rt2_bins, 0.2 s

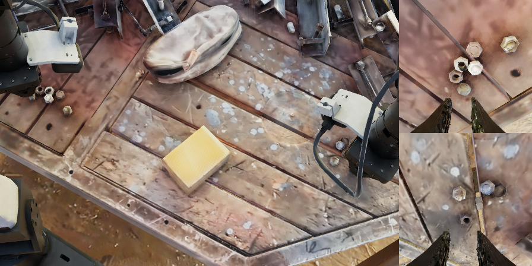R 362 -120 42, -1 0 -100, 99 -15 -1, 29. L 198 385 35, 0 1 -100, -66 -75 -1, 21. Camera 1 3 696, 38 16 -91, 51 -86 7

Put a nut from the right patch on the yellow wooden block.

0 128 128 123 128 128 140 175 128 128 125 128 129 131 198
